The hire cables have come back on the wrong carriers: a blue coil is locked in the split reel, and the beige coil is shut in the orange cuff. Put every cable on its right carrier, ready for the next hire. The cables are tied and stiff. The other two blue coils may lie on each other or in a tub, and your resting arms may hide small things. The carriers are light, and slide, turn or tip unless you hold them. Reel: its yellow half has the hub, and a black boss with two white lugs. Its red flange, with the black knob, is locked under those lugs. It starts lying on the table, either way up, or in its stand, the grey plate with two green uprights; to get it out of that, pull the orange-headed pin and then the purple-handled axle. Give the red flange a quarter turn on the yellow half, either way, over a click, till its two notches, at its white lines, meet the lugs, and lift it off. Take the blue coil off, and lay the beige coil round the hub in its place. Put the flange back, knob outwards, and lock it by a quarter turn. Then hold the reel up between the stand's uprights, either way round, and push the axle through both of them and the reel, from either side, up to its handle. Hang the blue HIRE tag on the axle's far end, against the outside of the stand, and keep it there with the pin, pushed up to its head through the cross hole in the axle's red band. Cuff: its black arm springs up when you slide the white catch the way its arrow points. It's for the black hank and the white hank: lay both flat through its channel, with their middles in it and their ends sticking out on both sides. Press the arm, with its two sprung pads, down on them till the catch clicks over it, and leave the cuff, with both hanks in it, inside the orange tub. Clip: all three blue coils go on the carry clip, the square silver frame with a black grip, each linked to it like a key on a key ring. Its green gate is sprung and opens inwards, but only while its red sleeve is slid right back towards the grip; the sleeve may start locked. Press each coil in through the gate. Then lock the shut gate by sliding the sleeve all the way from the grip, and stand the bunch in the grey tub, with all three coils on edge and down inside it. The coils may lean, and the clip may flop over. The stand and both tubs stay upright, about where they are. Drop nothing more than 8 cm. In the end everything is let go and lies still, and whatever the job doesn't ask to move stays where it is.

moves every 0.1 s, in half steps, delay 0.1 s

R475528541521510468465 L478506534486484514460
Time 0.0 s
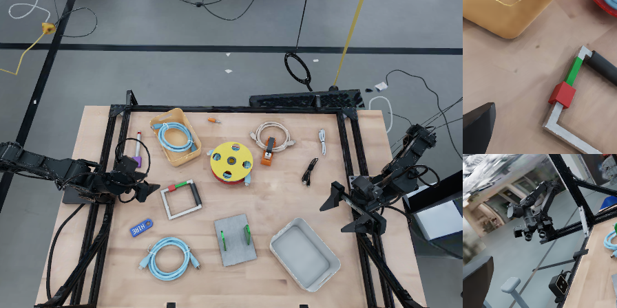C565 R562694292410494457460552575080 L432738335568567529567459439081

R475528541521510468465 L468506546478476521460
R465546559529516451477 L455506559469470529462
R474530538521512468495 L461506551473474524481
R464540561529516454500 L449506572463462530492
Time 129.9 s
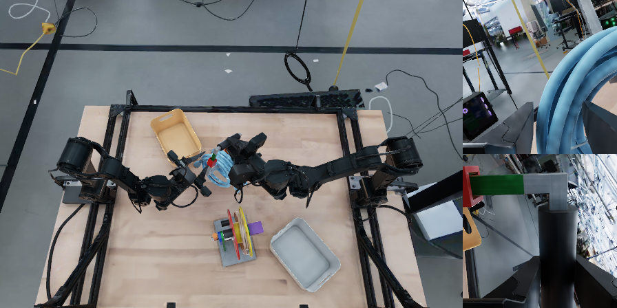C565 R494687347430501571529409530020 L480714348570498571568533434032

hold
hold
L465502464
L430506428499500504500
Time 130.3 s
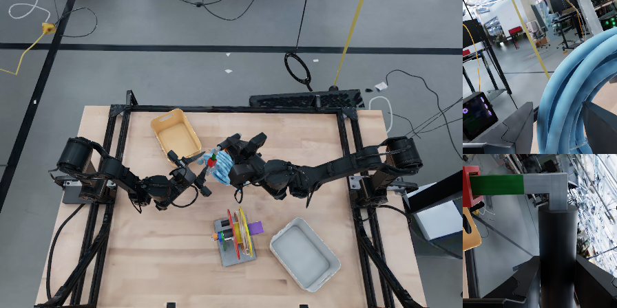C565 R494687347430501571529409530020 L479714346570498571568533434032

L446488433489502504500
L479470460480504502500
L498462470475506503500
L498460470473506501500
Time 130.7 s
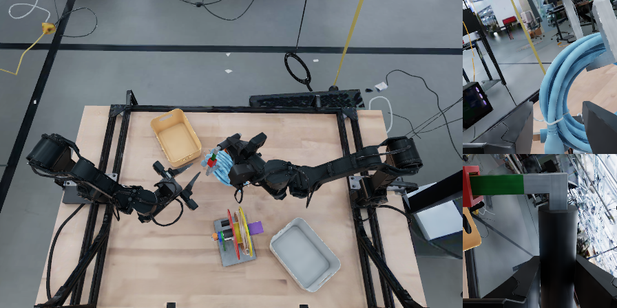C565 R494687347430501571529409530020 L471710336571506570566530431032

L503456471472504503500
L504456473470502502500
L509448473469496503500
L512446476465494505500
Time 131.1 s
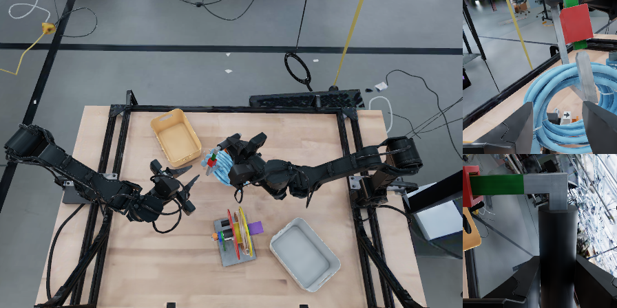C565 R494686347430501571529409530020 L472702330572520566564516425032

L519436479462486505500
L528432481459480506500
L516456490476486504500
L504488498492496501500
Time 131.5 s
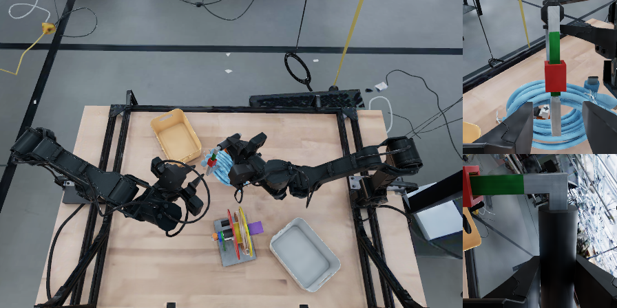C565 R494686347430501571529409530020 L476688326564541566573497431032

L501504498
hold
hold
hold
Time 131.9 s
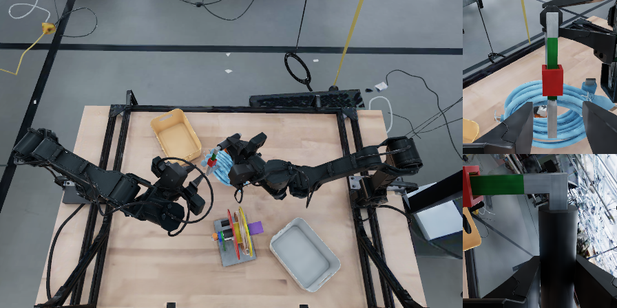C565 R494686347430501571529409530020 L476689326564541565572500430032

L526512526
L550524553
L548526552
L534522535
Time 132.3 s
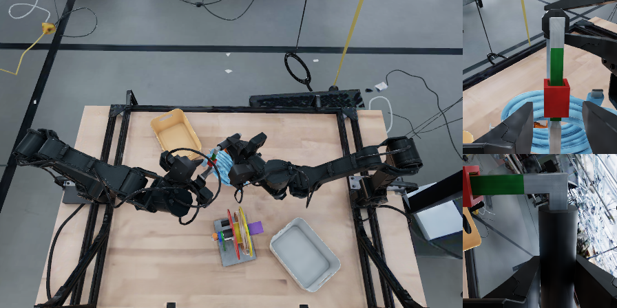C565 R494686347430501571529409530020 L483692333564541565572500430032

L516512518500500500477
L506504505502500501477
L501500498502500501486
L500502500500500500492
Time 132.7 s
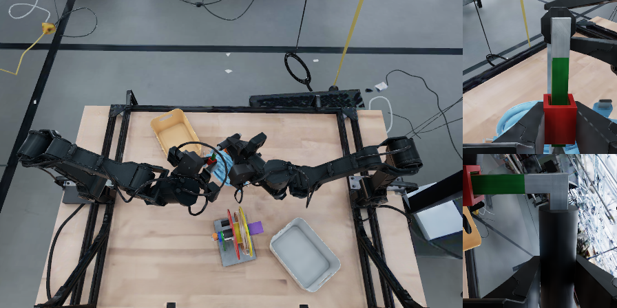C565 R494687347430501571529409530020 L485694335564541565572500430018

L500500500500500500492
L500502500500500500492
L497512495
L492526494
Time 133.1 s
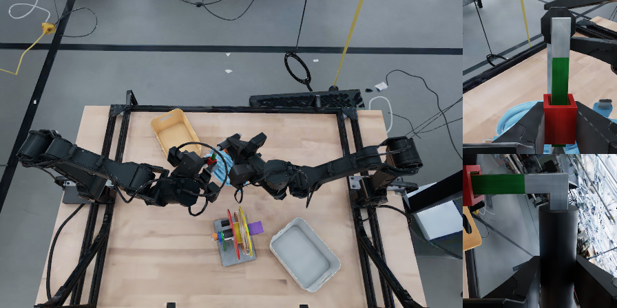C565 R494687347430501571528409530020 L485694335564541565572500430018

L490534490
L490534490
L494522495
L497508500
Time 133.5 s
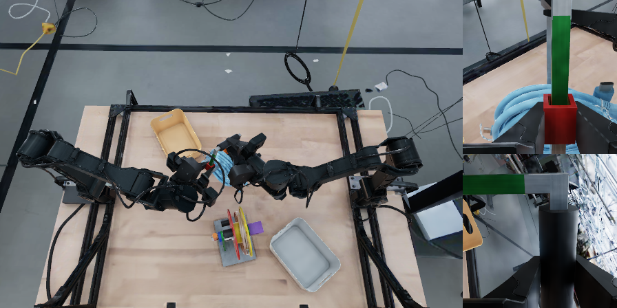C565 R494687347429502571528409530020 L484699333564540565572499430018

L497504500500500503517
L498504499500500503517
L500502500500500500513
R497506497
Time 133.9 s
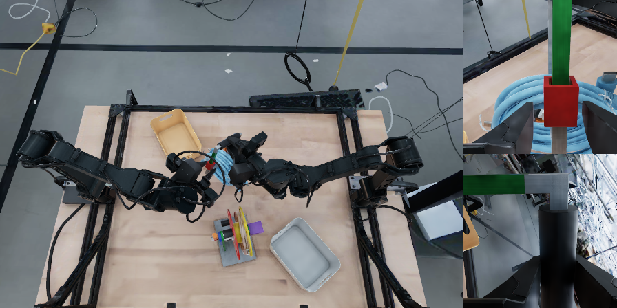C565 R495686347430501572530409530020 L483700333563541565572500430033

R497504497
R498504499
hold
L484486482
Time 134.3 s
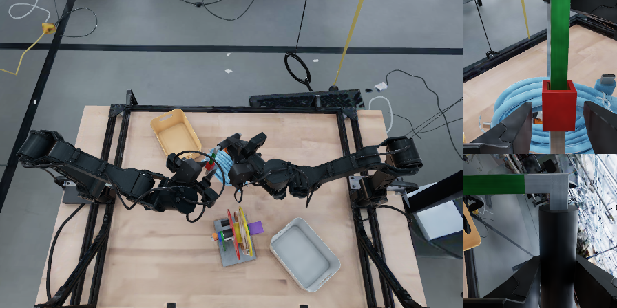C565 R494686347430501572529409530020 L483700333564541565572500430034

L468472466
L460464457
L460464460
L476478476
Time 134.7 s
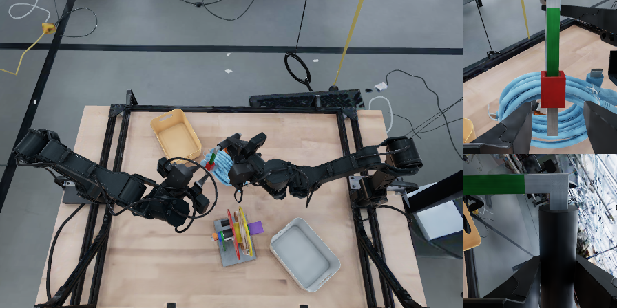C565 R494686347430501572529409530020 L478695327564541565571500430034

L492492494
hold
hold
hold
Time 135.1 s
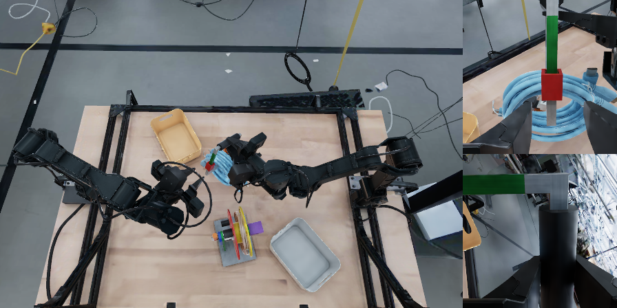C565 R494687347430501571529409530020 L475693325564541565572499430034

R512498494497498497490
R520498488495496493490
R540490476492498494490
R554488464491498492490
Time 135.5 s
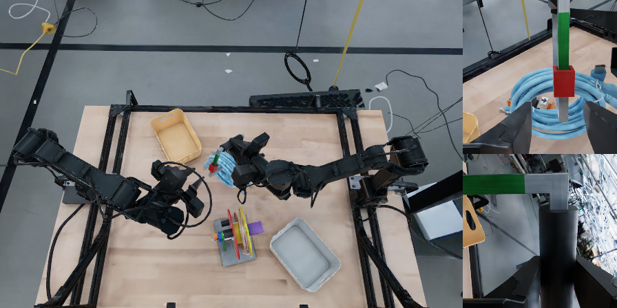C565 R497686345429505570526409532020 L475693325564541565572499430034

R569482450487498487490
R576480443487496482490
R578478435483494476490 L517526527475480503500
R576478431480492477490 L533552555452460505500
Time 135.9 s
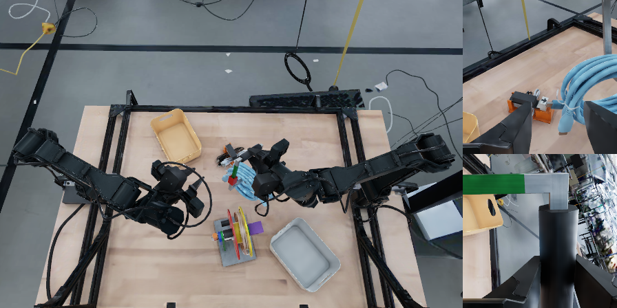C565 R511682335428518568516410540020 L476694326563542566573499432034

R572484427479492472490 L540566568441450504500
R565492426478492470490 L541566567441450504500
R557504423475490464490 L541564567441452504500
R550514419473490463490 L541564567439452502500
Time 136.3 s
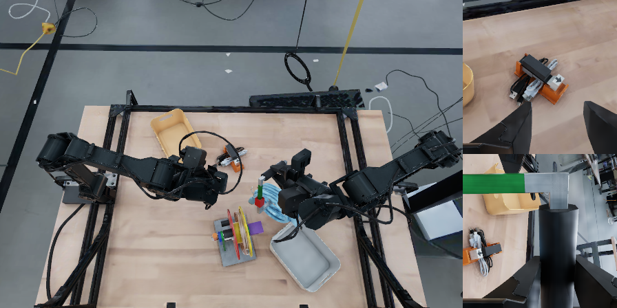C565 R525679320431542559495416554020 L483706339539569561591480464034

R542528419470488461490 L541564567441450504500
R540536419466488460490 L543562565441450504500
R534538430469492462490 L543562565441450504500
R532538438474494466490 L543562565441452504500
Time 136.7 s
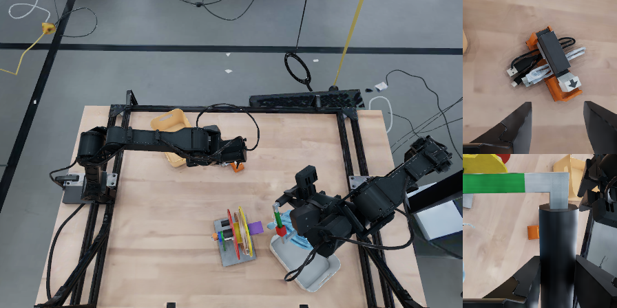C565 R534685302445573540468437571020 L493721354517593533597478513034

R525538453480496474490 L542562562441452504500
R519538464484498479490 L542562562441450504500
R512540476491502485490 L524538537465470502500
R510540485496504489490 L508510512487490500500
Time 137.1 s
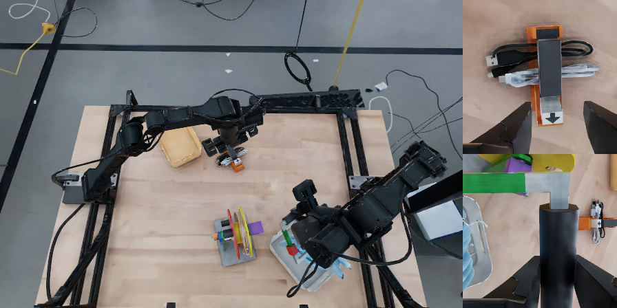C565 R538692295455584531460450577020 L499732365509600504588490546034

R507546495501506493490
R507548501502508494490
R506554505504510495490
R505554504504510495490
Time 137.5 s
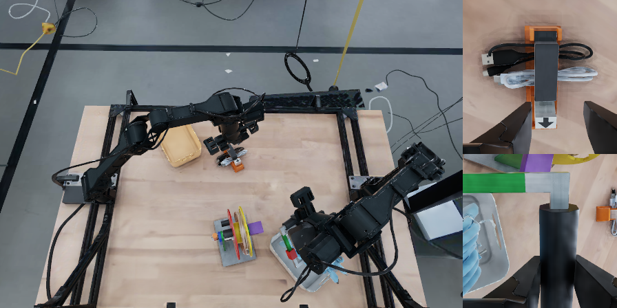C565 R540701294461586533461452579020 L500733365509600502587491548034

R502554504504508495490
R501554506504506495490
R498552506502502494490
R496548505501500493490
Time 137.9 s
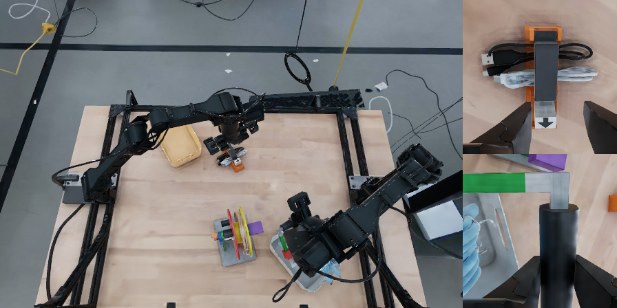C565 R540712295466586537464452580020 L500733365509600502587491548034

R499542504496500492490
R501538506495498491490
R502536510491498485490
R504538514488498480490
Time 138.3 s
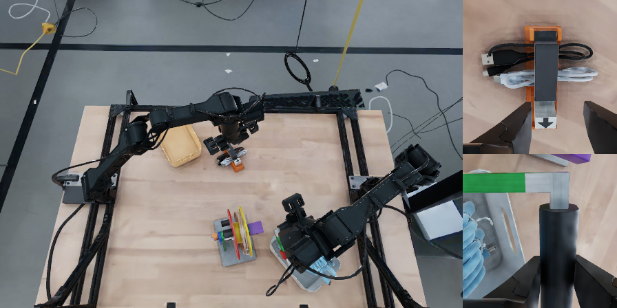C565 R539720296471590533460458581020 L500733365509600502587491548034

R505540517483498476490
R504540514482496475490
R507540513482498475490
R508540512480498474490
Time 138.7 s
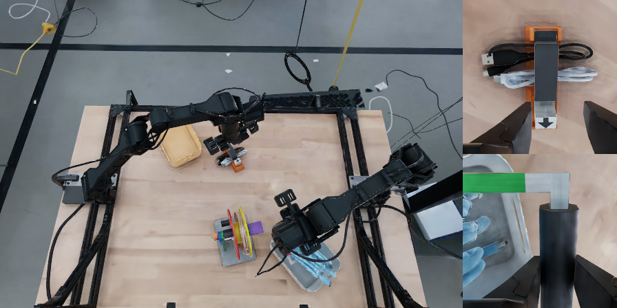C565 R540726299484596522454473585020 L500733365509600502587491548034

R507526508488498483490
R503510503497498495490
R503502500
R503504503
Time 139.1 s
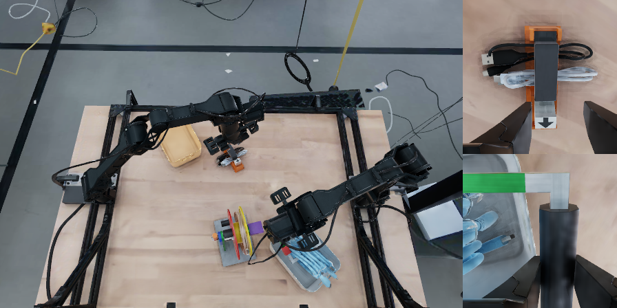C565 R541730300492599515452483586020 L500733365509600502587491548034

R503502503
R503502503
R503502500
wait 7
R499486489500494500490 L500542497497504510500
R499474479499488502490 L497586495495508522500
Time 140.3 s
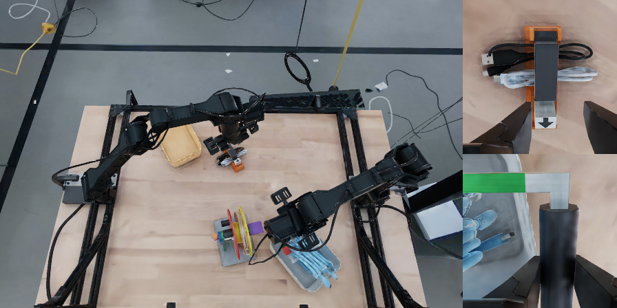C565 R541730300492599515451483586020 L500734365508600501587492548034

R498466478499484502490 L497584497496506517500
R495468483500484500490 L500560500499504507500
R495466496499490502490 L503526500500502500475
R499470507 L502508501500500500475
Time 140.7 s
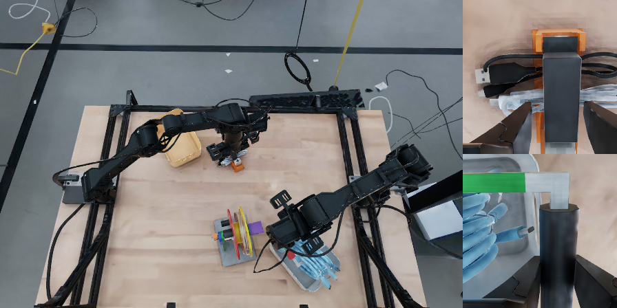C565 R540724296491599514444483581020 L499748364499600499589501545029

R498482519500502500490 L499498502500500500485
R494488523 L499498502501500498490
R494500523500504500490 L497460500502498494490
R492506519499506502490 L495420503503494490490
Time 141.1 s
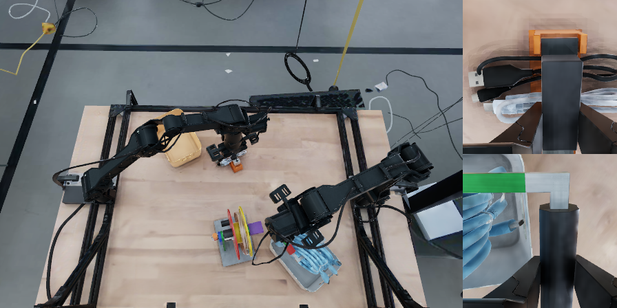C565 R540721301491599515444483581020 L499747364500600499590500545020

R496516512 L466398511502470491490
R495520506 L437398518500446497490
R499526502498498499490 L412416524497424500490
R502530501497498497490 L403428527497416500490
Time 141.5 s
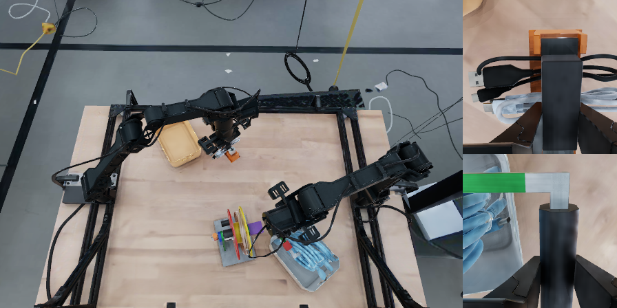C565 R539726303491599514446483582020 L488726367502600500571498570020

R514530501495500496490 L391462530496408502490
R523528503 L387484532497402500490
R527522504496500499490 L384500532497400500490
R527520504494500498490 L387502532497400500490
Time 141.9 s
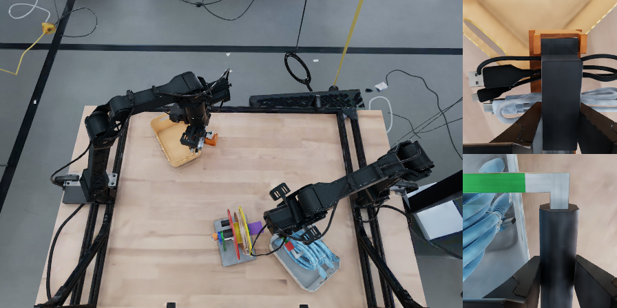C565 R542731303493599512445486583020 L469721373501600500520499598020

R527512504 L386504534497398500490
R523508503 L386506534497398500490
R512502502 L431504519498440499490
L478500505500480500490
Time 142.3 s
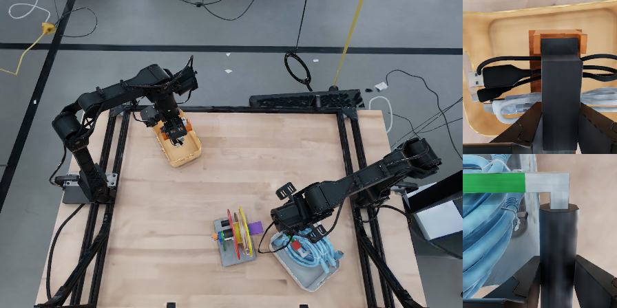C565 R547733304494599509445489583020 L447722379499600500455500589020

hold
hold
hold
hold
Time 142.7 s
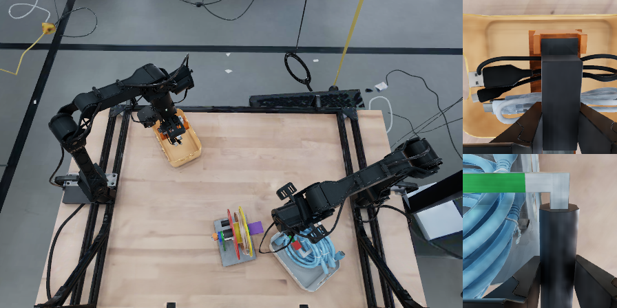C565 R547733304494599509445489583020 L446722379500600500452500588020

hold
R500500500500500500514 L501538498501502498490
R500500500500500500514 L501574498
R501480498500500500513 L500598500
R504460495 L502600501
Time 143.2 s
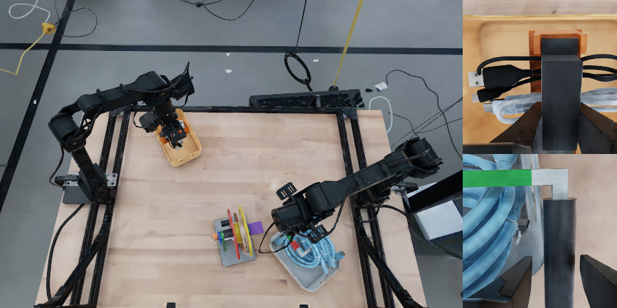C565 R547732304494599509445489583031 L446731379500600500452500588020

R506418492 L502586501
R510388490 L500570500
R505422494 L502536501500500497514
R504474498 L500514500498500499514
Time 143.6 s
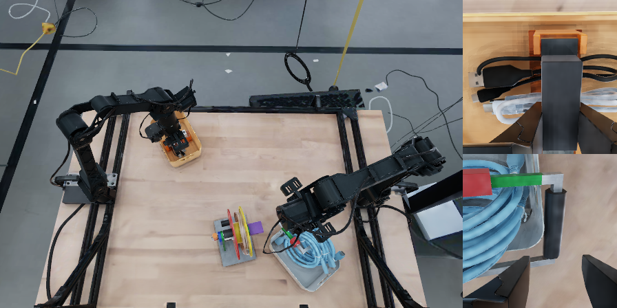C565 R548716302494599509445489583033 L446747379500600500452500588021

L503500500500500500511
hold
hold
hold
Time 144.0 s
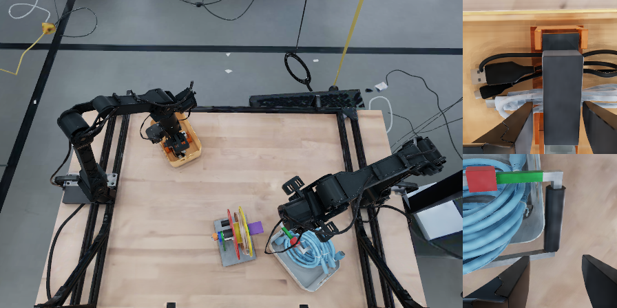C565 R548715302494599509445489583033 L446748379501600500453500588032

hold
L497462500
L498424499
L498404499
L498406499
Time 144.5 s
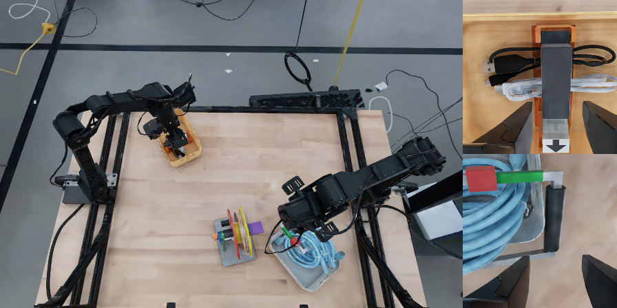C565 R549715302494599509445489583033 L446738379501600500452500588032

L500444500
L501482498
hold
hold
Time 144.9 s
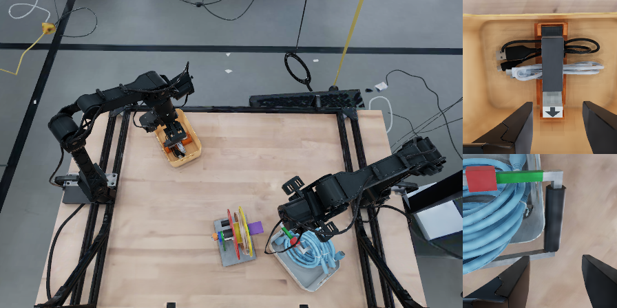C565 R549715302494599509445489583033 L446729379501600500453500588032

hold
hold
hold
hold
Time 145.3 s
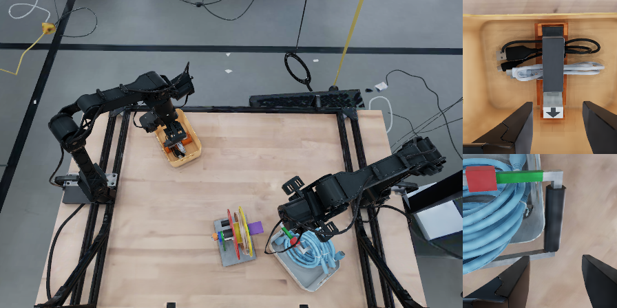C565 R549715302494599509445489583033 L446729379501600500452500588032

hold
hold
hold
hold
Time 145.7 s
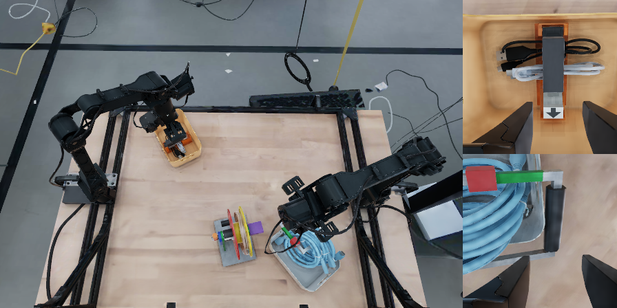C565 R549715302494599509445489583033 L446729379501600500453500588032

hold
hold
hold
hold
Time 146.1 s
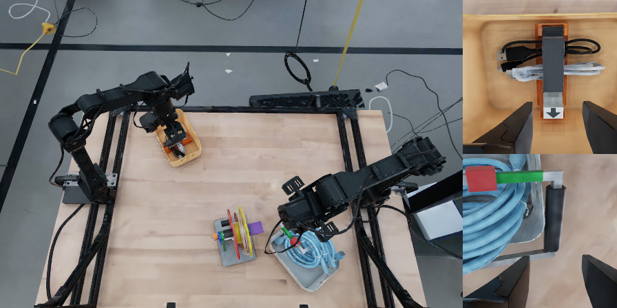C565 R549715302494599509445489583033 L446729379501600500453500588032

done
